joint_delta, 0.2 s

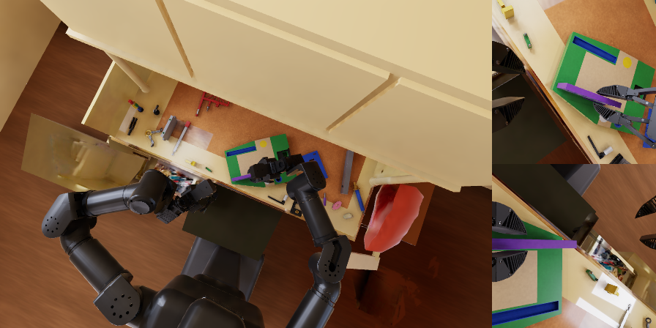R joints -85 -15 93 -57 -30 -1 79, 490 45 97, -34 46 -82, 81 59 -1, 21. L joints -77 71 -65 -130 139 63 57, 368 171 161, 37 -26 -89, -58 -81 0, 30. Camera 413 46 1126, 11 4 -99, 38 -93 0

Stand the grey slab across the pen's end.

R491495496498496502508501 L498528508493506501493499
